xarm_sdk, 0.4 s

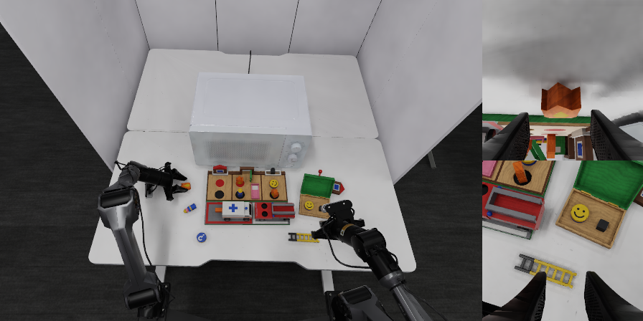R 222 -246 192, 51 14 -85, 27 -96 0, 31. L 425 268 29, 14 -70 -69, 98 21 -1, 47. Camera -93 47 1073, 52 -1 -85, 2 -100 2
right.set_servo_cartesian([221.7, -246.2, 192.5, 180.0, -32.2, 15.7])
right.set_gripper_position(260)
left.set_servo_cartesian([424.5, 268.1, 29.0, -179.1, 46.0, 102.6])
left.set_gripper_position(401)

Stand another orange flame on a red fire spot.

right.set_servo_cartesian([221.7, -246.1, 192.4, 180.0, -32.2, 15.7])
right.set_gripper_position(271)
left.set_servo_cartesian([427.4, 262.5, 17.6, -180.4, 45.2, 101.4])
left.set_gripper_position(391)
